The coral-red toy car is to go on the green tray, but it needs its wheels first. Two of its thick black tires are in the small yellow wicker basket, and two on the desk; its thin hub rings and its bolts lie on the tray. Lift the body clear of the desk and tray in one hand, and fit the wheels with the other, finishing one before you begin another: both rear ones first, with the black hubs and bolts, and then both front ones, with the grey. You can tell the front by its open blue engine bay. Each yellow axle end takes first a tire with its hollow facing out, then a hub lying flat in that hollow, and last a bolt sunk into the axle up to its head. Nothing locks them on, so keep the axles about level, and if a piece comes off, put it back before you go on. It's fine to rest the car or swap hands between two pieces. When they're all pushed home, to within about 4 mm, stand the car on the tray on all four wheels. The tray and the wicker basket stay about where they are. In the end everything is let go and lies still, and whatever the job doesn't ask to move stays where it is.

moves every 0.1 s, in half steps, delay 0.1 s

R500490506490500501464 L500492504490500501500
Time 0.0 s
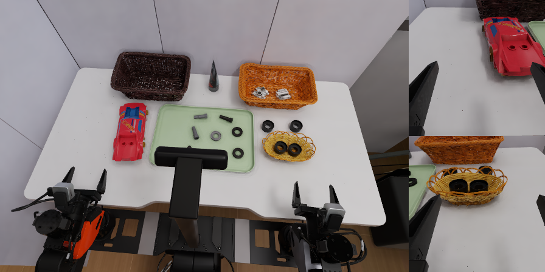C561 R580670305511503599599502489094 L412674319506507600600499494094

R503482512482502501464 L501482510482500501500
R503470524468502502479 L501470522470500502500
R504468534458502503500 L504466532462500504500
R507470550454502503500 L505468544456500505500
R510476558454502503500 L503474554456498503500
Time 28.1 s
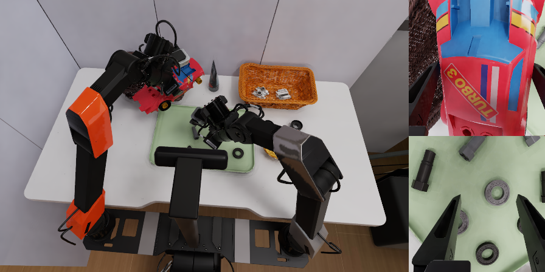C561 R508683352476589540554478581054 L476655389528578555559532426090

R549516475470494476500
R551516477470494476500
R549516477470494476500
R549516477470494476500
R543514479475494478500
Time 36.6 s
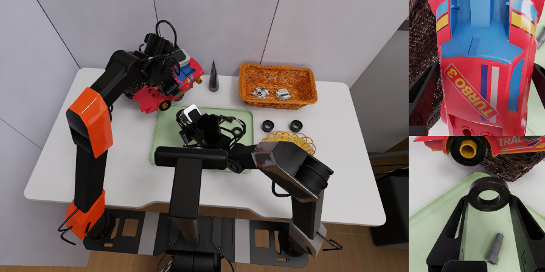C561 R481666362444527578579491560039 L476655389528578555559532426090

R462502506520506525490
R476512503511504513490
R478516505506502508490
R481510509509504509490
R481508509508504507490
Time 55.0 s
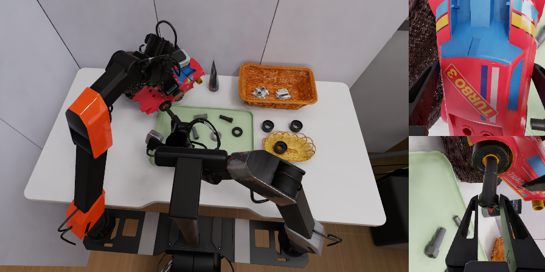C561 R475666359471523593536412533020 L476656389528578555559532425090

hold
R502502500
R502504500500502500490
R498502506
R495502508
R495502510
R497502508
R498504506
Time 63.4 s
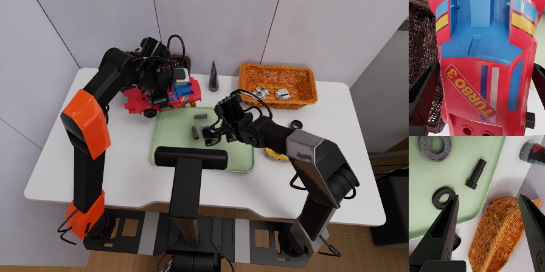C561 R519676363484575564477434572058 L472658376527588539517535408090

R557500520491492487500 L494502474499520512490
R556498523491492489500 L492502474499520512490
R561502520487486485500 L492504472499524516490
R564502524489490485500 L492502474499520514490
R561502520489490487500 L494500474501520512490
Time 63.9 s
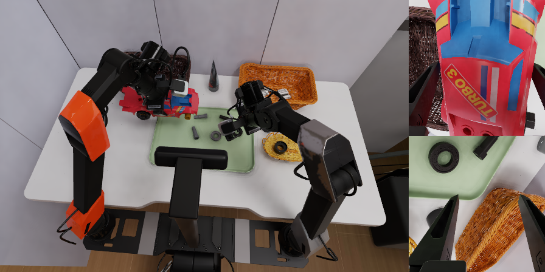C561 R535677368488584553458447574058 L470659368524592531492534406090

R563504518487486487500 L492500474503522514490
R567502520487488487500 L490500473503520514490
R569504516487488487500 L490500475503520514490
R569506512487486485500 L488500475503522516490
R569506510487488485500 L490500475503522516490
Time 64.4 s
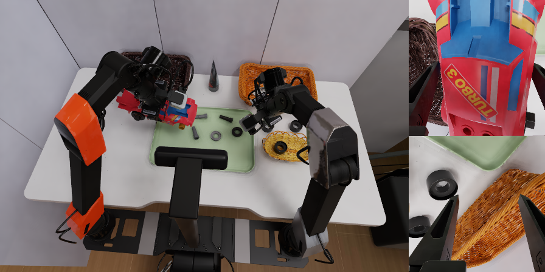C561 R552678371492591541441463571058 L469658363519593531470535411090

R569508508487488487500 L490500475503520514490
R570512504485488487500 L490500473503522514490
R570514502485488487500 L488498475505522514490
R568518498483488489500 L491494477507520514490
R568520496483488489500 L491494477507522516490
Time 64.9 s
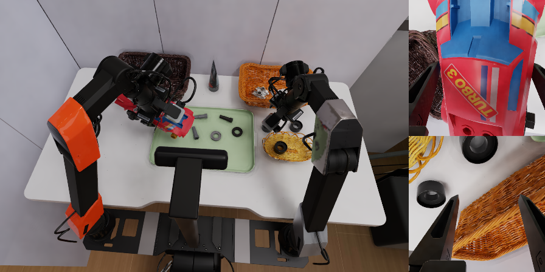C561 R569680372499596529428479566058 L466658357514594531450534420090

R564520494483488489500 L493496478505522514490
R564524492483488487500 L491496477507522514490
R565528490483486487500 L486494475509524515490
R558526492485490489500 L491492479507520512490
R544526495488494493500 L489490477509522513490
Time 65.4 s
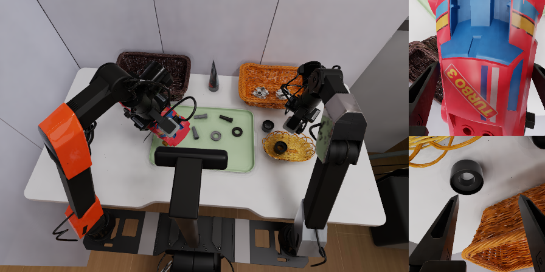C561 R585686369505599515419495558058 L465656352510593535432532434090

R532528498492494493500 L486492475513528517490
R518520497494498494500 L486490469513532517490
R506508498 L484486469515532515490
L484486471517532513490
L484486471519532511490
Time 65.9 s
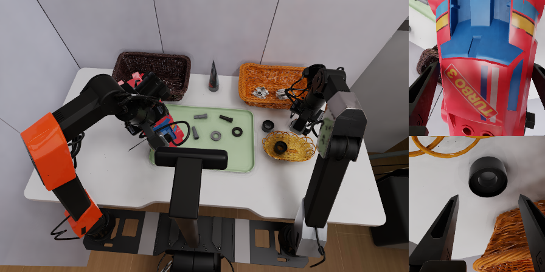C561 R589689369507599512417499556058 L462654346508590544412528460090

L482486471519532511490
L482486473519530511490
L482486473521530509490
L484486475520532507490
L482486475522532505490
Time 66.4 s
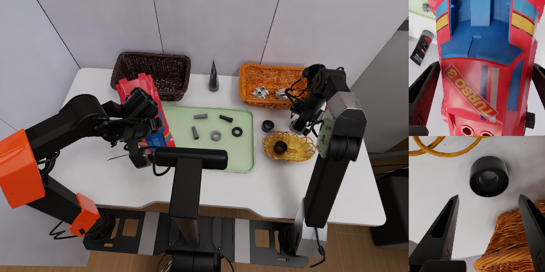C561 R589689369508599512417500556058 L459651339515583554403523492090

L482486475522530505490
L482486475520528503490
L487488481518526501490
L489490487516518499490
L491492489514516499490
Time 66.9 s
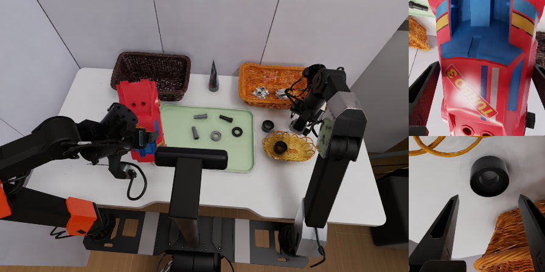C561 R589689369508599512417500556058 L456649334527574562404519519090

L491492489512516499490
L493492488512516499490
L495492490510516499490
L495494490510514497490
L496496496506506498490
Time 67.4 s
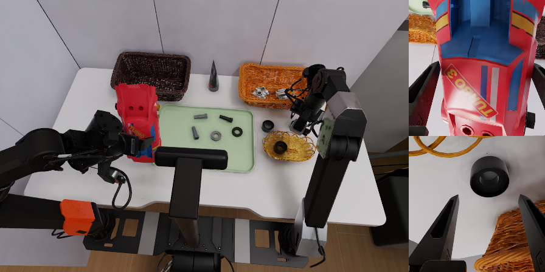C561 R589689369508599511417500556058 L455647332536567564408516535090

L498498498
hold
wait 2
R500512502
R500524504
R500534506
